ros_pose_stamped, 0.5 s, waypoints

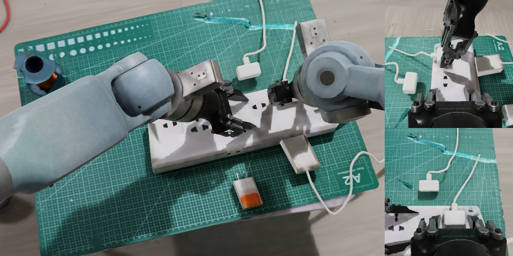R 475 -181 57, 28 1 -96, 3 -100 0, 52. L 456 -104 48, 2 -61 -79, -100 -4 0, 50. Camera 137 65 1088, 29 -6 -96, -20 -98 0
right_pose: {position: {x: 0.4747, y: -0.1812, z: 0.0570}, orientation: {x: -0.990, y: -0.015, z: -0.140, w: 0.004}}
right_gripper: {position: 0.0521}
left_pose: {position: {x: 0.4557, y: -0.1039, z: 0.0482}, orientation: {x: 0.682, y: -0.656, z: 0.233, w: 0.226}}
left_gripper: {position: 0.0500}

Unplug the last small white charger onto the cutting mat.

right_pose: {position: {x: 0.4752, y: -0.1816, z: 0.0505}, orientation: {x: -0.990, y: -0.015, z: -0.140, w: 0.002}}
right_gripper: {position: 0.0530}
left_pose: {position: {x: 0.4558, y: -0.1121, z: 0.0481}, orientation: {x: 0.679, y: -0.654, z: 0.238, w: 0.231}}
left_gripper: {position: 0.0501}
